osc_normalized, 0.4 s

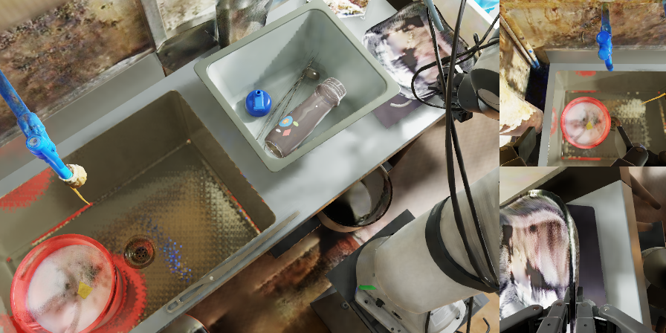R 235 -599 75, 57 -12 -81, -80 17 -58, 9. L 353 323 397, 50 1 -87, 1 -100 0, 89. Camera 83 25 947, 27 -21 -94, -60 -80 0

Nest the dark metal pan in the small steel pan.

[-0.027, 0.008, 0.409, 0.003, 0.001, 0.029, 0.99, 0.000, 0.000, 0.000, 0.000, 0.000, 0.000, -1.00]
